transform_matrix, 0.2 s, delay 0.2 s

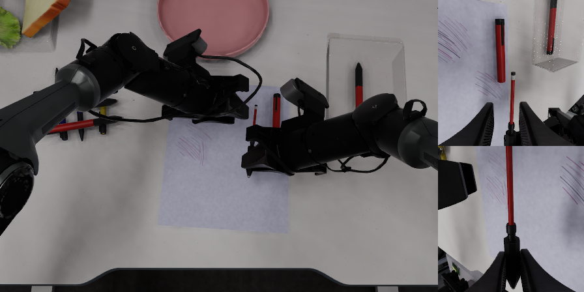R 291 -58 77, 4 70 -71, -7 -71 -70, 12. L 363 -30 99, 2 -70 -72, -5 -72 69, 22. Camera -2 -4 864, 37 0 -93, 1 -100 0
right matrix: 0.997 -0.070 0.040 0.291 -0.078 -0.709 0.700 -0.058 -0.021 -0.701 -0.713 0.077; gripper: 0.012
left matrix: 0.999 -0.045 0.018 0.363 -0.020 -0.718 -0.696 -0.030 0.045 0.695 -0.718 0.099; gripper: 0.022

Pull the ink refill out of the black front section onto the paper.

right matrix: 0.997 -0.066 0.037 0.291 -0.073 -0.716 0.694 -0.058 -0.019 -0.695 -0.719 0.073; gripper: 0.000
left matrix: 0.999 -0.045 0.015 0.361 -0.022 -0.719 -0.695 -0.032 0.042 0.693 -0.719 0.097
